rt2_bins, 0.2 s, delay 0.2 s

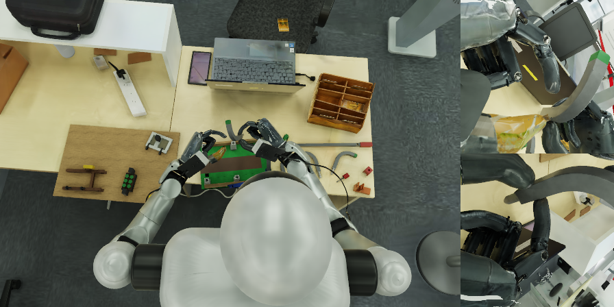R 397 29 277, -2 96 -29, 85 17 49, 12, tips 29 114 123, 18 133 132, 2 107 74, -19 110 78, -39 109 74. L 365 76 308, 11 -99 -13, -98 -8 -20, 26, tips 55 -113 114, 58 -145 129, 28 -105 67, 7 -114 72, -12 -119 68. Camera -21 46 1323, 33 1 -94, 3 -100 0

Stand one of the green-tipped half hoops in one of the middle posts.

0 128 128 128 128 128 128 255 128 128 128 128 128 128 128 128 128 128 128 128 128 128 128 132 124 127 127 129 125 190 128 128 128 128 128 128 128 128 128 128 128 128 128 128 128
